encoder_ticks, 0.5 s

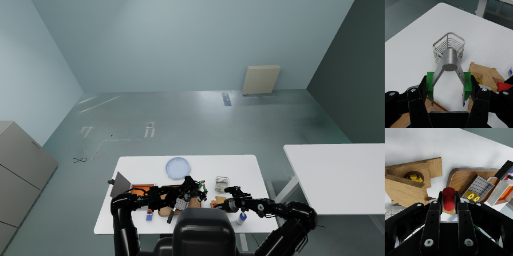R joints 92 -52 -25 113 -40 20 -16, 308 -132 158, 20 48 -85, -27 87 42, 22. L joints -78 23 -5 -99 78 -24 23, 401 -51 219, 44 -62 -66, -82 -58 0, 60. Camera -54 -2 1239, 69 1 -72, 0 -100 -2
3097,1454,1761,3331,1588,2271,1869,22,1156,2307,1988,924,2937,1775,2313,60

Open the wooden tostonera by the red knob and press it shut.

3150,1350,1761,3290,1560,2404,1934,0,1168,2263,2004,908,2955,1791,2338,58
